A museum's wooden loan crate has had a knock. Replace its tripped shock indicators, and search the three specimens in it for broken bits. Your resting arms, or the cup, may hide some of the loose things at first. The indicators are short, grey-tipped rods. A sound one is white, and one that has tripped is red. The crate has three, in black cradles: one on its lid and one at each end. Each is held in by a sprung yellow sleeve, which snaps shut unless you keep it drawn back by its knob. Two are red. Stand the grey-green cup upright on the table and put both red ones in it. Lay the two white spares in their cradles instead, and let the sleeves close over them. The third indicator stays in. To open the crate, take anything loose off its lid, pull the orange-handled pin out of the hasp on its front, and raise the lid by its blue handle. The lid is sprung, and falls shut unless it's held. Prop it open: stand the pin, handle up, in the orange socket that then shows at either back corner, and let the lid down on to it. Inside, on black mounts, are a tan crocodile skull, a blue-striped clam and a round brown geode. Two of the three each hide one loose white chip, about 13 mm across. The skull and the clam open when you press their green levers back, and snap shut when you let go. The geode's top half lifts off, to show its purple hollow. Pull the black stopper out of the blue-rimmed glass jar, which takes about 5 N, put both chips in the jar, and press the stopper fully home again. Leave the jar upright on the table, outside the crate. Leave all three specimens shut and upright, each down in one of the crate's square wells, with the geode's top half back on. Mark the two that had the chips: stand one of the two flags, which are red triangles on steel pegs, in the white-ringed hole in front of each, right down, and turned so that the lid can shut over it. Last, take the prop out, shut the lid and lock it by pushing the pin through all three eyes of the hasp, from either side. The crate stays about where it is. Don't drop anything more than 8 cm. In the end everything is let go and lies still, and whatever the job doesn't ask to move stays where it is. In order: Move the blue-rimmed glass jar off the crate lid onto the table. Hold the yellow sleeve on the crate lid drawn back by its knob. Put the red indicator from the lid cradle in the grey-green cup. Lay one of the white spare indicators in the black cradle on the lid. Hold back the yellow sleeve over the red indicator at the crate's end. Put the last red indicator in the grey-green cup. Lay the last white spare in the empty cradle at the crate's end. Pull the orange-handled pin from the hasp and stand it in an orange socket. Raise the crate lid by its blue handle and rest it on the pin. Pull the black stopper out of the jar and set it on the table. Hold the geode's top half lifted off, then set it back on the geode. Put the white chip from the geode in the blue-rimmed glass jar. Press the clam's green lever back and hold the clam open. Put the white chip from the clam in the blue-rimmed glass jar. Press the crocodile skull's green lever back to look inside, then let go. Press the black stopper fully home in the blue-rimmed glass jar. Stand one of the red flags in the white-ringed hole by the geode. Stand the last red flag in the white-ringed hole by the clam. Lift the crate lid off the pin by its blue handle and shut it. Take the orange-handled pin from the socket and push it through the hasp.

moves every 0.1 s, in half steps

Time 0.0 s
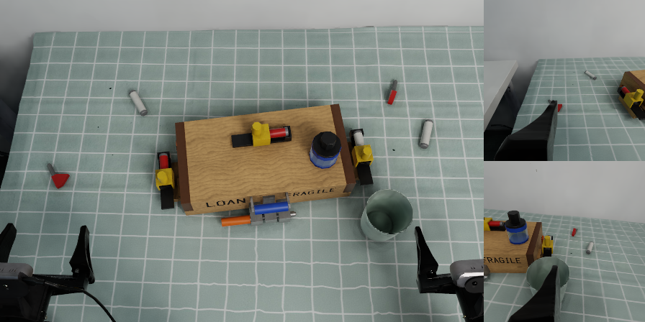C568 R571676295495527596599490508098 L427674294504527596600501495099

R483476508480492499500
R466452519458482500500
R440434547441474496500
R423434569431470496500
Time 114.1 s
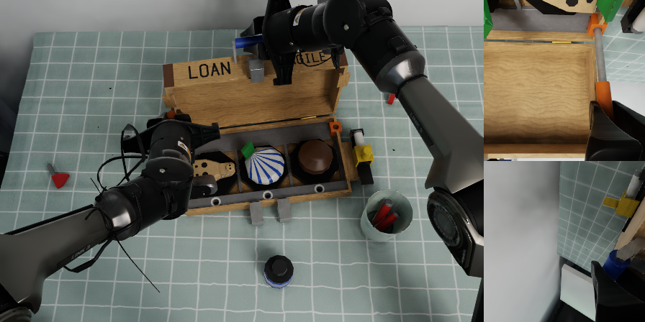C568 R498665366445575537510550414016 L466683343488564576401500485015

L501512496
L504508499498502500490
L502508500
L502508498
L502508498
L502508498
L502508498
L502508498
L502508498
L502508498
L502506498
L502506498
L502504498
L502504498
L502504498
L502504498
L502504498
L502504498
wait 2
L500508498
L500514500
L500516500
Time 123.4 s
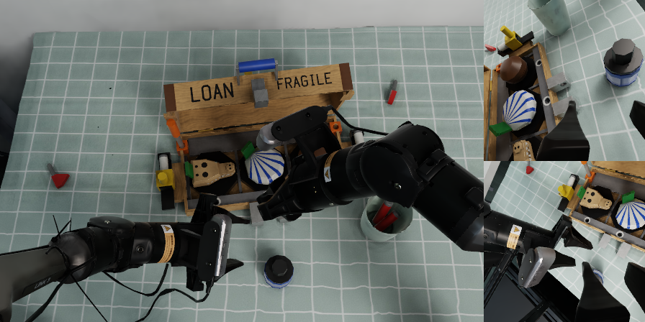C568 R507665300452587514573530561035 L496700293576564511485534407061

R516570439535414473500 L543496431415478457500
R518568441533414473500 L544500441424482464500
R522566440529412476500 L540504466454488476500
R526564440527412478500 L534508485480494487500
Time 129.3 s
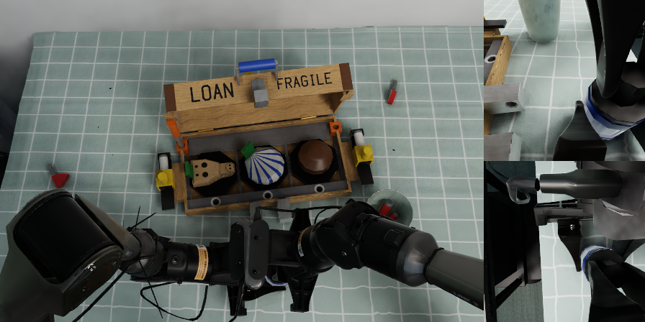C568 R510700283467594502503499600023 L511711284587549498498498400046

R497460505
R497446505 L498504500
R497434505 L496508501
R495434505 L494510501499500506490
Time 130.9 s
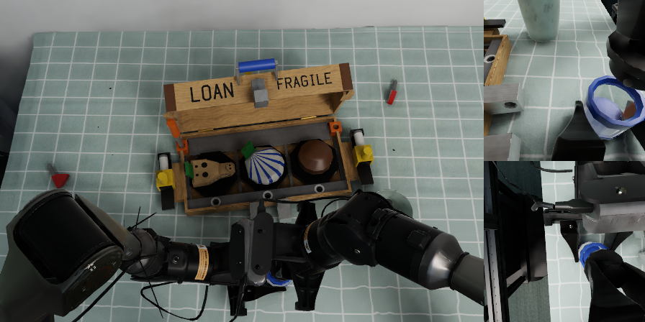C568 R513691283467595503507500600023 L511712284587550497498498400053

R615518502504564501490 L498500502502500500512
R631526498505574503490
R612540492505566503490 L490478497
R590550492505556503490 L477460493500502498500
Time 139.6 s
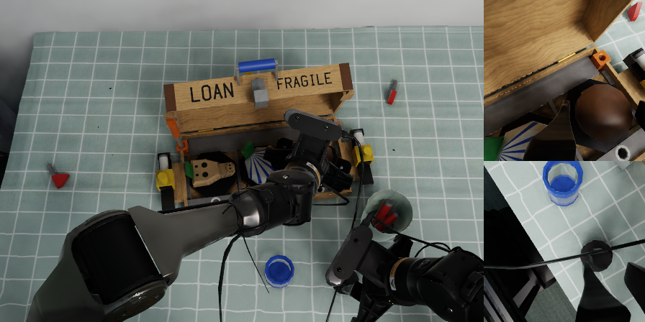C568 R538700279470594519551499586035 L527704334528577558592496460073

L498494500
L498496500
L498496500
L498496500500500502495
L498496500500500502495
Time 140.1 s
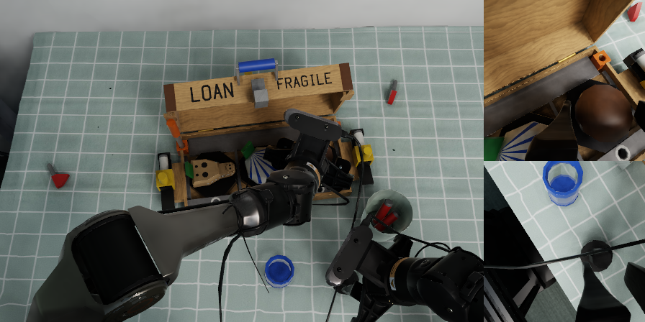C568 R538700279470594519551499586035 L527704334528576558592496460070

L498494500500500502491
L498496500500498500491
L498494500500498500491
L498494502500498500491
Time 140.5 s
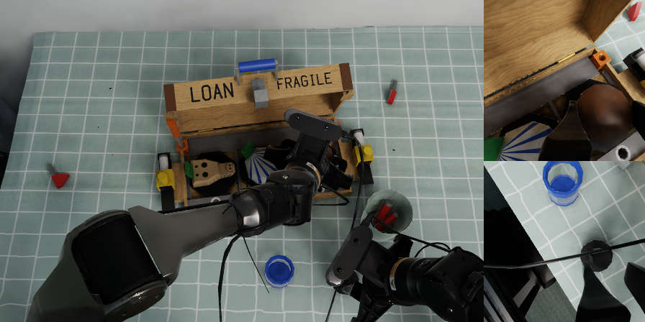C568 R538700279470594519551499586035 L527704334528577558592497460059

L498494502500498500491
L498494500500498500491
L498496500500498500495
L498494500500498500495
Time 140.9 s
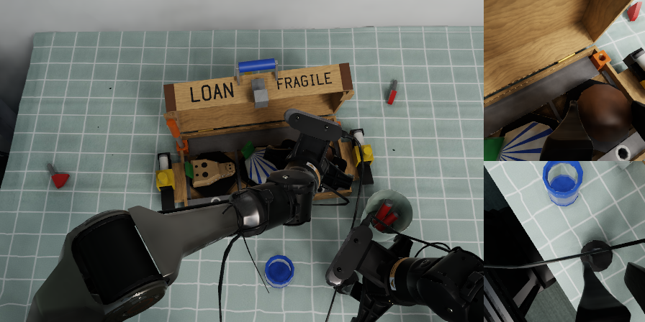C568 R538700279470594519551499586035 L527704334528577558592497460058

L498494500500498500495
L498496500500498500506
L498480502
L500466502
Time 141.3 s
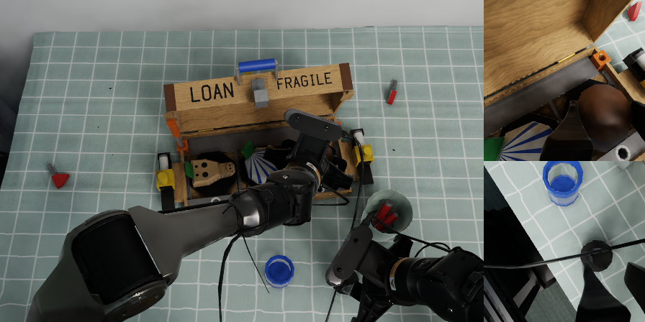C568 R538700279470594519551499586035 L527704334528577558592497460058

L500446502
L501428504
L491400505
L481384507
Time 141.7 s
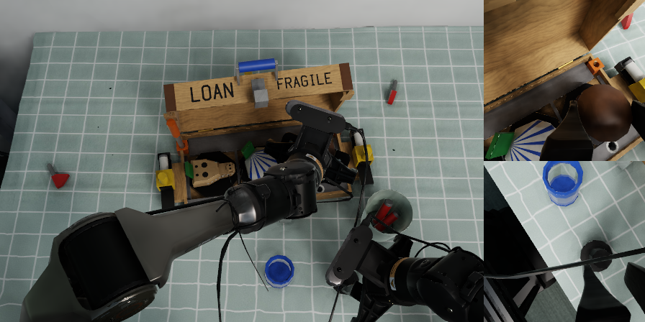C568 R538700279470594519551499586035 L527695333528577557592497460058

R485476526507506505500 L446416505504498499500
R471450553514510512500 L412456506506496499500
R462428586519518518495 L391492499
R458420607521522517495 L390510491
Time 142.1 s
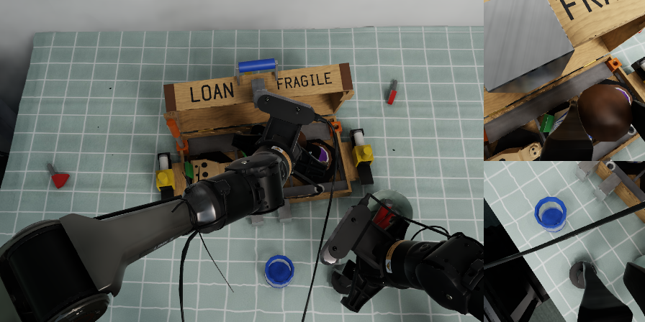C568 R533692288465590527557497582032 L512690333525577558592499462058

R467436628514530514491 L401510482502500498500
R473454643510538511492 L410508476501502496500
R487480651503542508495 L432504477
R497496654501544506500 L451502481501502494500
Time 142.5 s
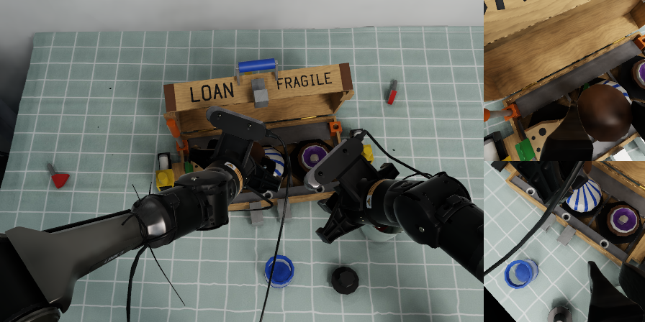C568 R529686311468588536573499568023 L497694329525578558592499461058

R503514639503536504500 L476494489501502494500
R505530621503530504500 L492488497
R503534578504518501500 L500484502
R498530545504508501500 L503484504
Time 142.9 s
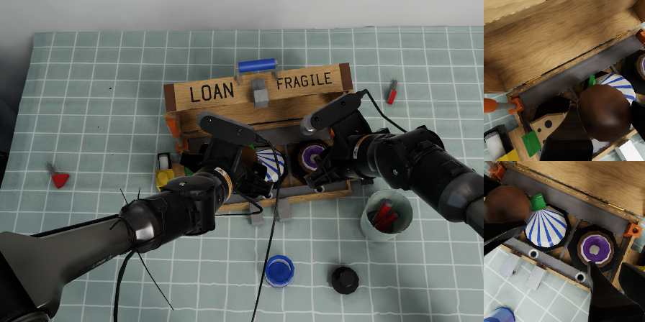C568 R529691327473588539583500556023 L495694328526578557592498461058

R497516521 L501486504
R498504512 L501486504
R499500508 L501486504
R499498506 L500486502
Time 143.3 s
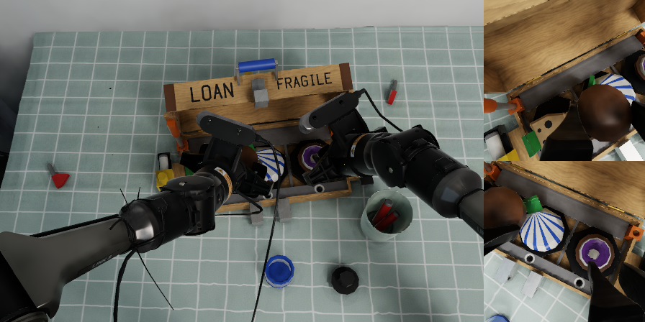C568 R529693329473588540583500556023 L495694328526578557592498461058

R499498506 L500486502
R499498506 L500488502
R501498506 L500490502
R499498506 L500490502
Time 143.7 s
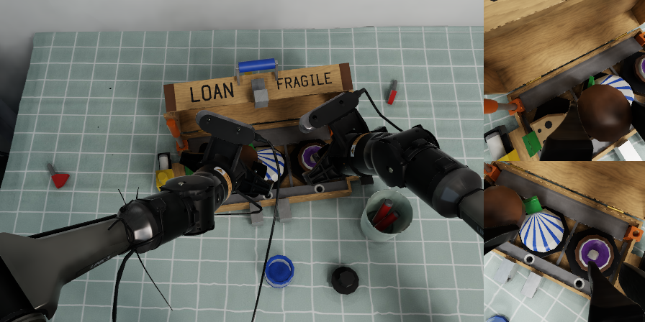C568 R529693329473587540583500556023 L495693328527577557592497461058

R501498504 L500492502
L500490502
L500490502
L500492502
L500492502
L500492502
L500492502
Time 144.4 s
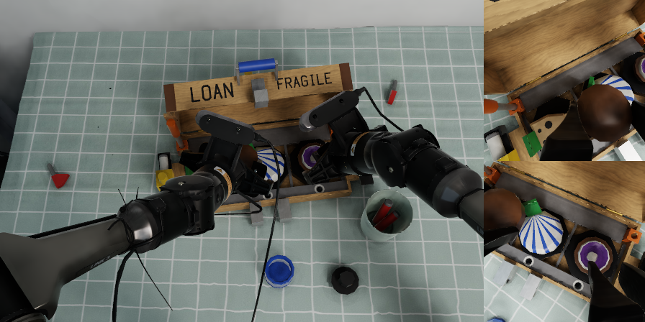C568 R529693330473587541583500556023 L495693328527577557592497461058

L500492502
L500492502
L500492502
L500494502
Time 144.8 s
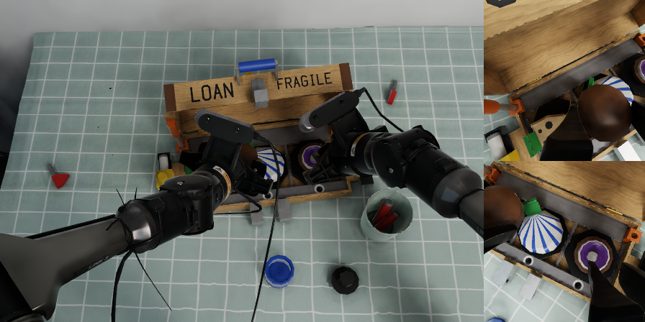C568 R529693329473587541583499556023 L495693328527577558592497461058

hold
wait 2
R499512504496500503500
R499524510495498507500
R494532517493496509500
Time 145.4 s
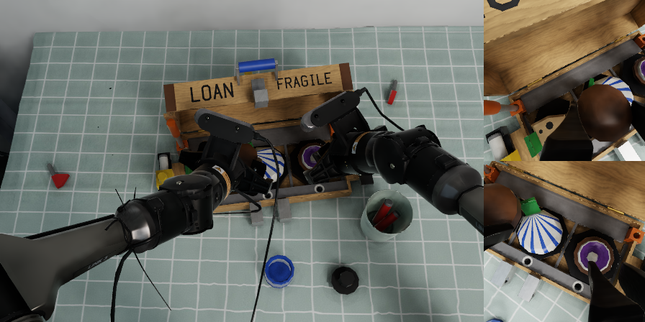C568 R529695330471587540583502556023 L495692328527577558592497461058

R489532520493496511500
R488534514495496507500
R491532507497498505500
R486526504498496502500
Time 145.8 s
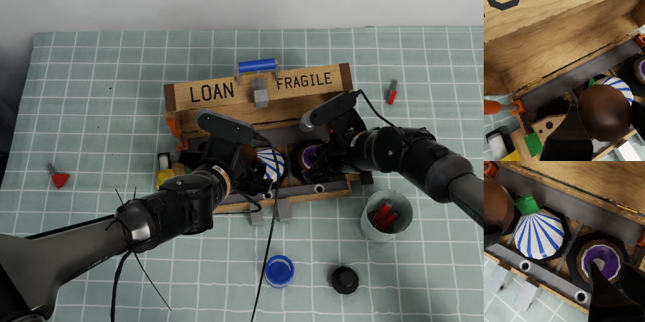C568 R528700332467587536581507558023 L495692328527577558592497461058

R484526500
R486522498
R490518499
R492512497
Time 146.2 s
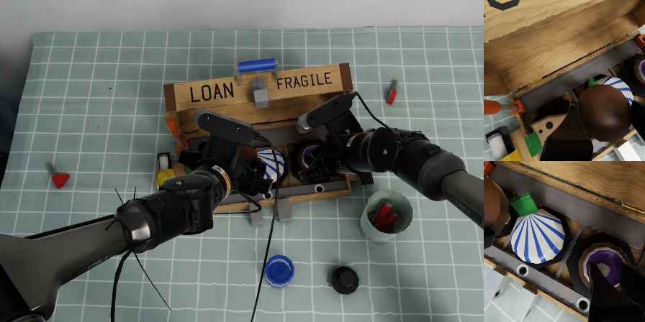C568 R527703333466587536581508558023 L495692328527577558592497461058

R494508497
R495504497
R498504498
R498504498
R498504498
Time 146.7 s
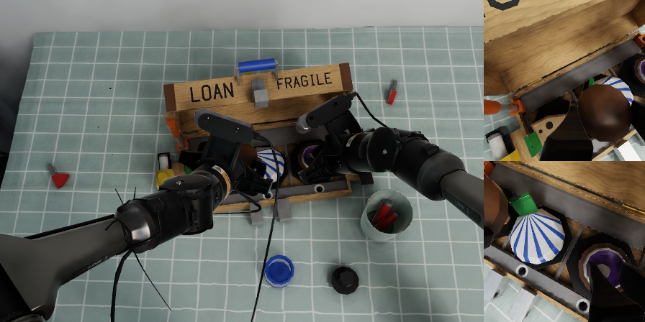C568 R527703333466587536581507558023 L495692328527577558592497461058

R495504497
R495504497
R496504499
R498504498
R498504498
R496502499
R495504497
R495504497
R496502499
R498502498
R498504498
R498502498
R500500500500500500500
R500500500500500500495
R500500500500500500495
R500500500500500500492
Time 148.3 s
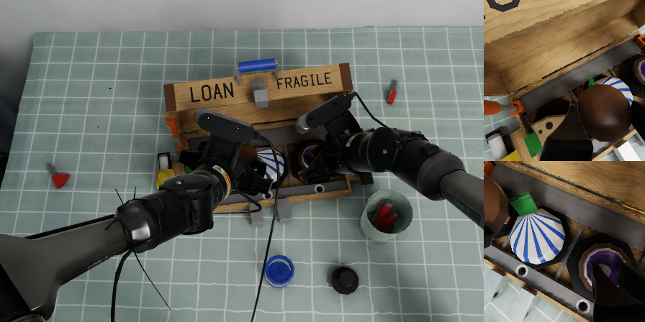C568 R527703333466587536581507558017 L495692328527577558592497461058

R500500498500500500492
R500500498500500500493
R500500498500500500494
R500502498498500500495
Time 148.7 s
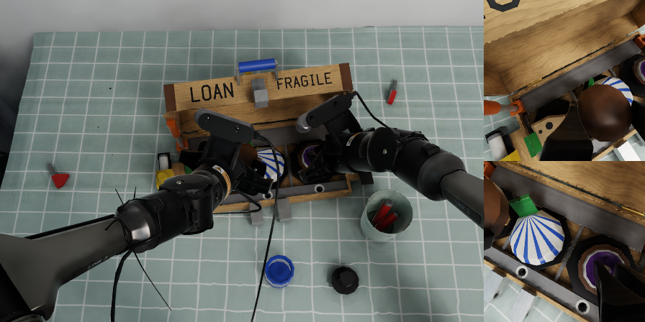C568 R527703333466586537581507558011 L495692328527577558592497461058

R500504498498500500495
R499504496498500500495
R499504496498498500495
R499504496498498498506
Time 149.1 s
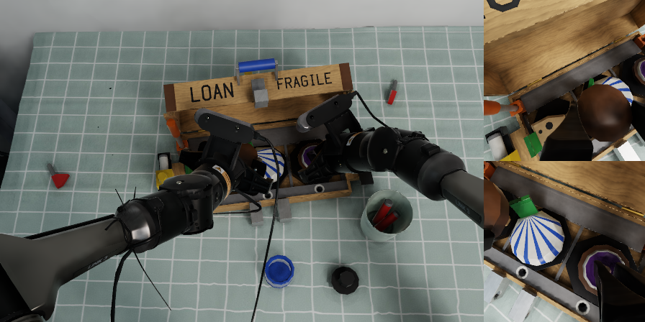C568 R527703333466586537581507558010 L495692328527577558592497461058

R499504496
R499496494
R501488492
R503478490
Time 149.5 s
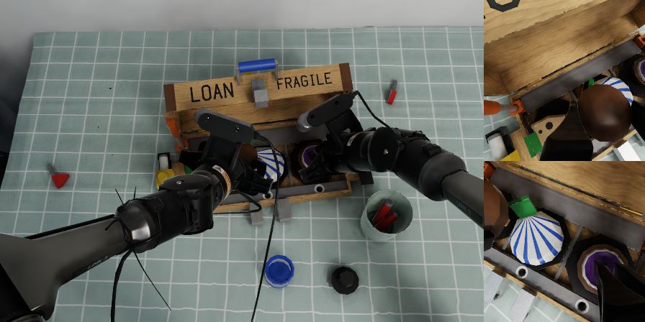C568 R527702333466586537582507557009 L495692328527577558592497461058

R502468488
R506452483496498501506
R511438480
R512442484498498500506
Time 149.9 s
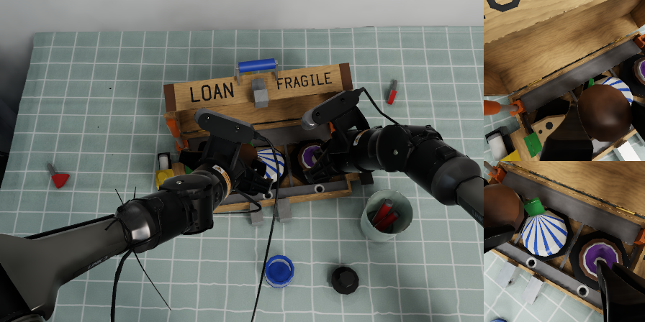C568 R528695330466587536581508558003 L495692328527577558592497461058

R510454486
R507472493500498498506
R503484495
R502490500500500498506
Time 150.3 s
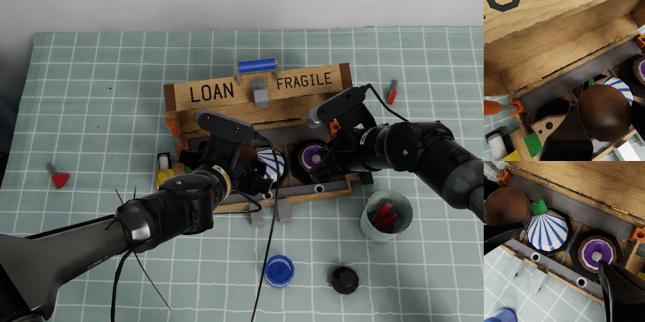C568 R529692329466587536581508558000 L495692328527577558592497461058

R502492500
R500492500
R500492500
R498490500
R498490500
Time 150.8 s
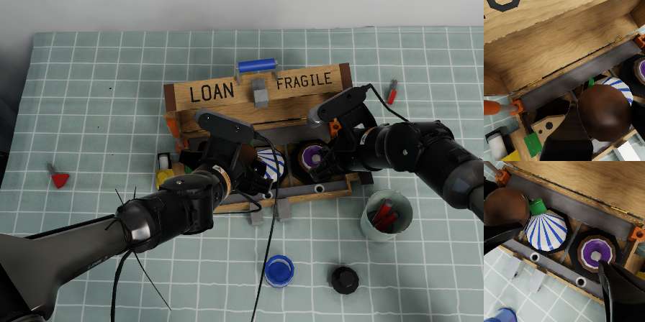C568 R530692329466587536581508557000 L495692328527577558592497461058

R500492500
R500492500
R498492500
R498492500
R498492498
R500492500
R500492500
R500492500
R498492500
R498502498500498500522
R499514496498496498522
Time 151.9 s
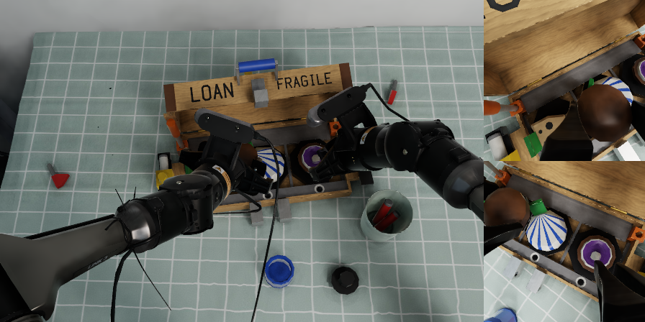C568 R530692329466587535581508558015 L495692328527577558592497461058

R499514496498496498513
R499512496
R500504500500500500500
R500498502500502502500
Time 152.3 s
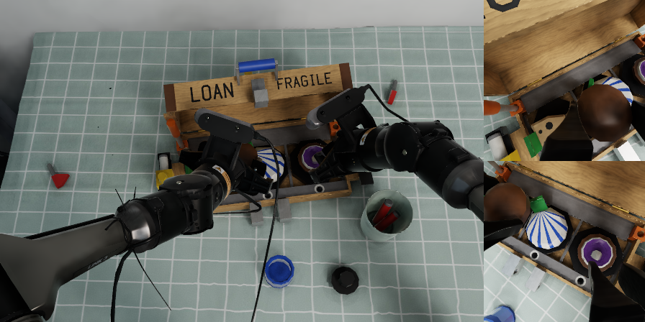C568 R530692329466587535580507559022 L495692328527577558592497461058

hold
hold
hold
hold
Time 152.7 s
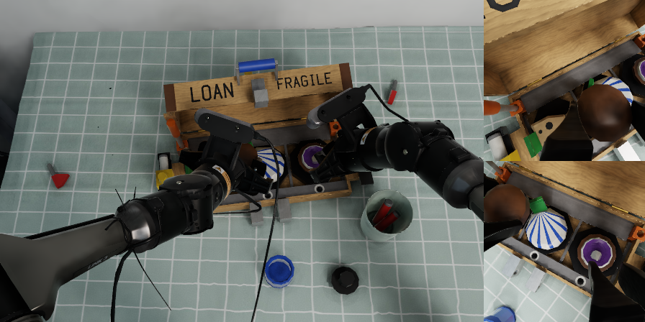C568 R530692329466587535581508559022 L495692328527577558592497461058

hold
hold
R494518501503502495500
R488536502505502491500
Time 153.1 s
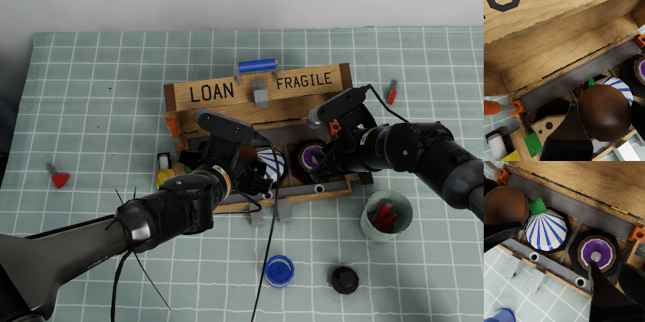C568 R529693329466587536581507558022 L495692328527577558592497461058

R486550504507504489500
R489558506506502487500
R491550507505502489500
R491540507503500494500
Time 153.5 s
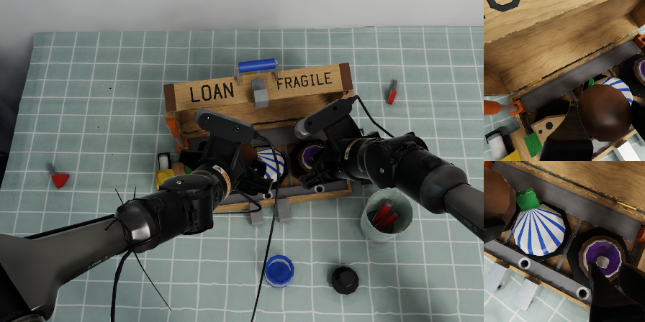C568 R528701330472587540583501556022 L495692328527577558592497461058

R491532507
R491530505
R492526503
R494522501
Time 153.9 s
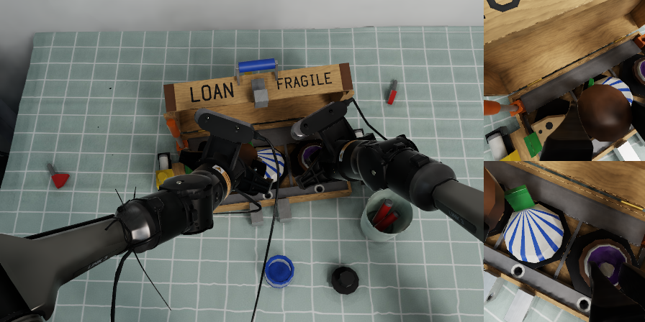C568 R527704332473587541583500556022 L495692328527577558592497461058

R494516499
R495512495
R499506496498500498500
R504502501500502500500
R504502499
hold
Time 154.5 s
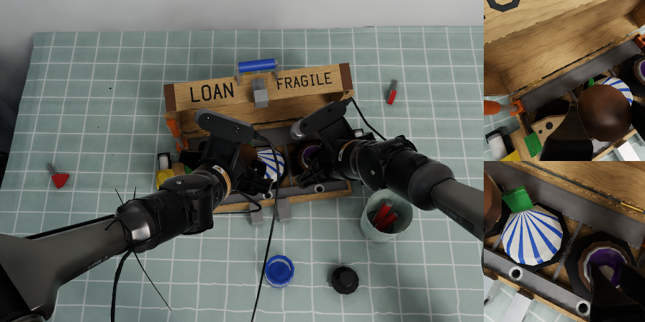C568 R527705332473587542583499556022 L495692328527577558592497461058

hold
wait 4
R502502498498500500495
R500502498498500498495
R500502500500500498492
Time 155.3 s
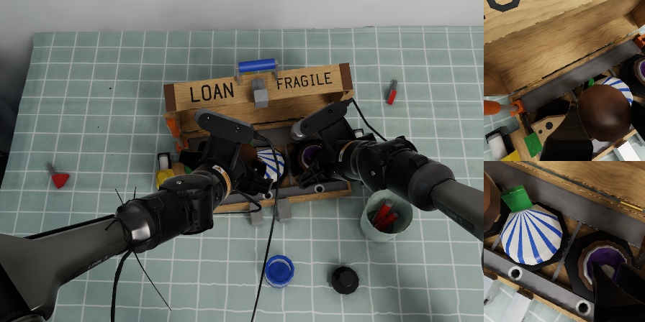C568 R527705332473587542583499555017 L495692328527577558592497461058

R500500500498500500492
R500500500500498500494
R500500498500498498494
R500500500500498498495
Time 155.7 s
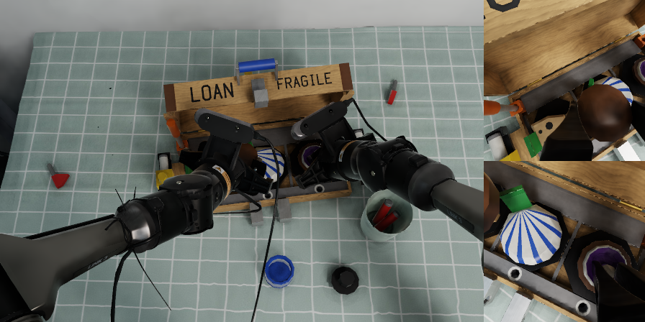C568 R527705332473587542583499555014 L495692328527577558592497461058

R500500500498500500506
hold
hold
R500490498
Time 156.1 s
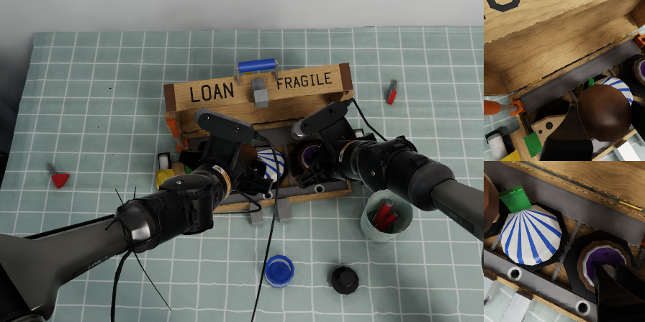C568 R527705332473587542583499555014 L495692328527577558592497461058

R502480498
R502470498
R502460500
R509446493502500498500
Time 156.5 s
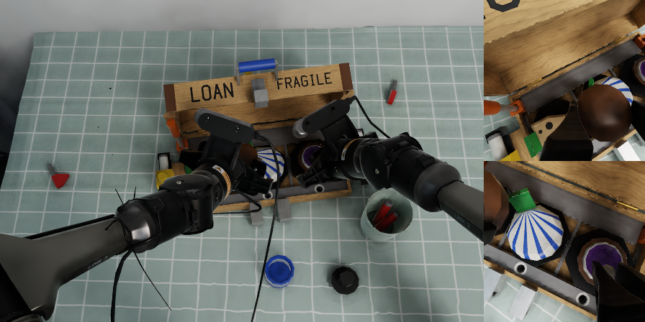C568 R528701331473587540583500555014 L495692328527577558592497461058

R514434486
R514440486
R511452490
R508470497
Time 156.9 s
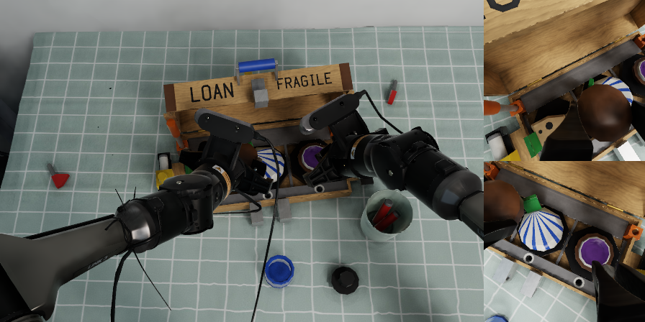C568 R530693328474588541583499555014 L495692328527577558592497461058

R504482501
R500492502
R498496502502498502500
R498496502
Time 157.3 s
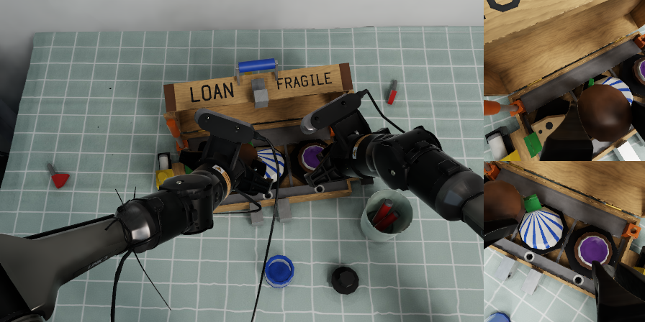C568 R530692328474588540583500555015 L495692328527577558592497461058

R498496502
R498494502
R499494504
R499494504
R499494504
R499494504
R499494504
R499494504
R499494504
